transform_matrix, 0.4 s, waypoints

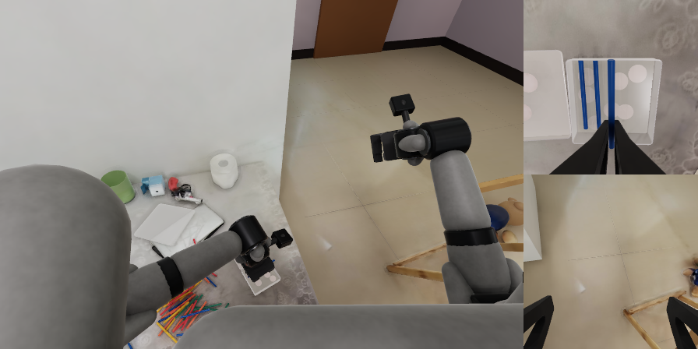R 588 -290 323, 73 -15 -66, 0 -97 23, 89. L 377 63 53, 7 -13 -99, -86 -51 0, 5. Base. Camera 65 61 749, 70 -1 -71, -1 -100 1
right matrix: 0.678 -0.001 0.735 0.588 0.166 -0.974 -0.155 -0.290 0.716 0.227 -0.660 0.323; gripper: 0.089
left matrix: 0.509 -0.857 0.073 0.377 -0.848 -0.515 -0.130 0.063 0.148 0.004 -0.989 0.053; gripper: 0.005
base: 0.000 0.000 0.000

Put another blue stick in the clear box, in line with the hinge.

left matrix: 0.509 -0.857 0.076 0.377 -0.849 -0.515 -0.119 0.068 0.141 -0.004 -0.990 0.033; gripper: 0.004
